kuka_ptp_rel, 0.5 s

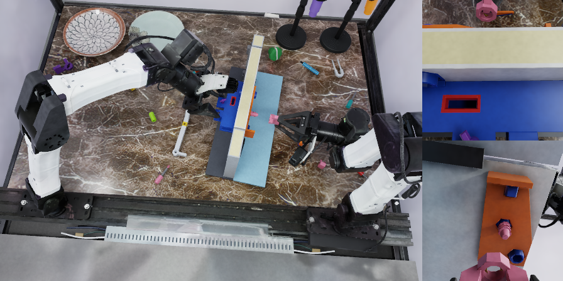R joints 11 100 13 83 -72 -103, 244 -209 134, 19 98 -3, -14 5 99, 47. L joints -48 116 99 -41 32 40, 268 -32 164, -10 -70 -71, -99 15 0, 59. Camera -156 -26 926, 39 1 -92, 6 -100 2

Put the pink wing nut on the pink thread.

R: PTP_REL {A1 3.16, A2 2.17, A3 1.50, A4 1.60, A5 3.25, A6 0.64}
R: GRIP(35.8)
L: GRIP(47.2)
